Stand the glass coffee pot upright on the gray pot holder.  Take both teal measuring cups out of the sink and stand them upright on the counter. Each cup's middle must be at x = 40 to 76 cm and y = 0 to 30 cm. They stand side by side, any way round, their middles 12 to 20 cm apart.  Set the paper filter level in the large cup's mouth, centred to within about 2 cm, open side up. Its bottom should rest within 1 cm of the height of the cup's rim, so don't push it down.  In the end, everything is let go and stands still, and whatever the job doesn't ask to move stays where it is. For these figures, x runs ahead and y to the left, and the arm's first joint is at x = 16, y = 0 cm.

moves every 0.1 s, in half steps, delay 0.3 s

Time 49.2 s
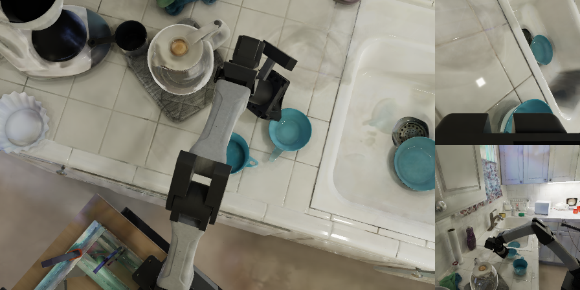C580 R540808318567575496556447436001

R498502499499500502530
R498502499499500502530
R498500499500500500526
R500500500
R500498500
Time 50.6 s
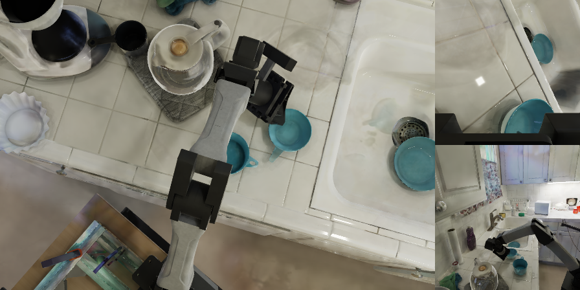C580 R540809317566575496556446437032

R401406516514484524500
R364408491515478536500
R348392480522476539500
R342392467526478540500
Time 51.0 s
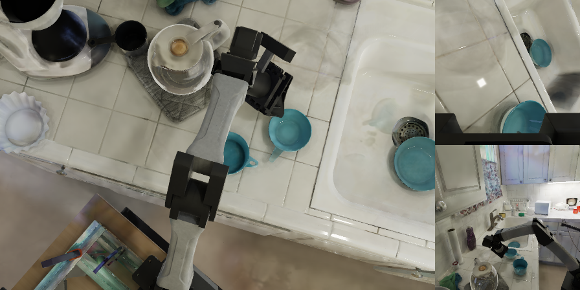C580 R537803321565576498559448438032

R342408462525480539500
R338440463522480542500
R332462464518480544500
R326474477518480544500
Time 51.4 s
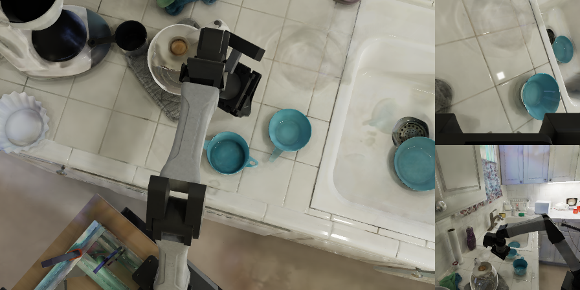C580 R513789318550586514575466444032

R324474489521480544500
R324472499524480543500
R326472506525482545500
R326470511527484546500
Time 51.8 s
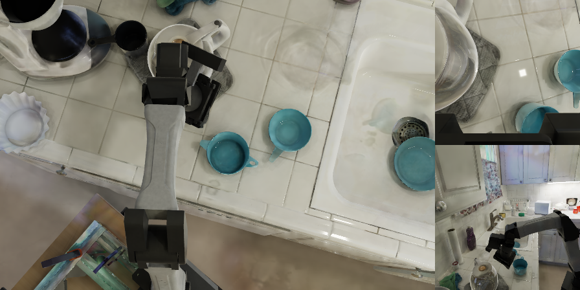C580 R488788313531592523587483453032

R325468513528484547500
R325470510528484547500
R323468509528484547500
R323470509528484547500
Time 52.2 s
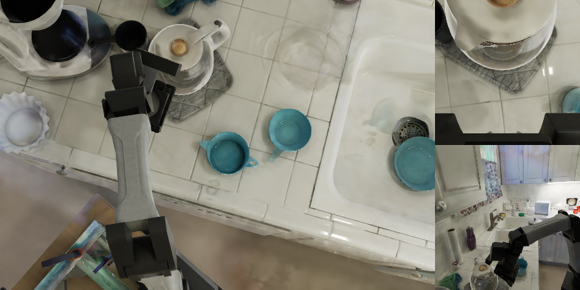C580 R463789312511595531593501464032

R324472512528484547500
R329484511526486547500
R334494512526486547500
R368508515521490541500
